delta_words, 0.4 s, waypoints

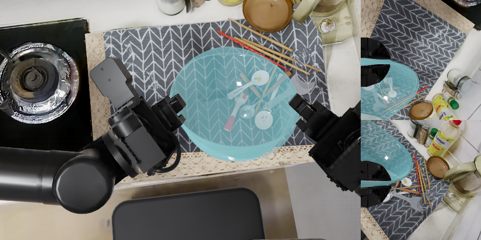R 242 716 188, -4 83 55, 81 35 -47, 8. L -17 726 186, 18 88 45, 79 -40 46, 9. Camera 946, 0 98 21, 100 0 0

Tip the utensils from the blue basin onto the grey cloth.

R left 91 down 45 away 18 tipaway 14 ccw 2 tipleft 1 close 8 L left 91 down 35 away 14 tipaway 15 ccw 2 tipleft 1 close 9
